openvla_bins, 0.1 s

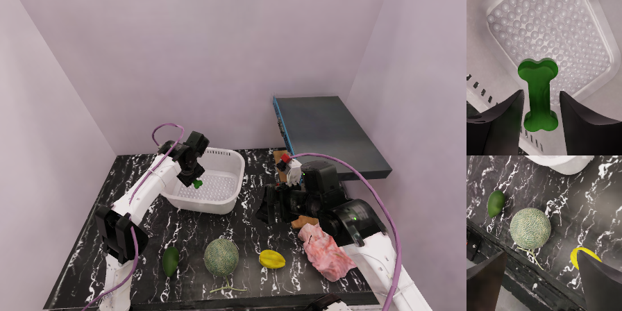R 98 153 606, -59 4 80, 80 -7 60, 76. L -161 90 836, -24 24 94, 69 -64 34, 37. Camera 856, -3 -69 -73

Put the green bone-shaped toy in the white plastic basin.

128 128 128 128 128 128 225 133 130 137 128 131 134 0
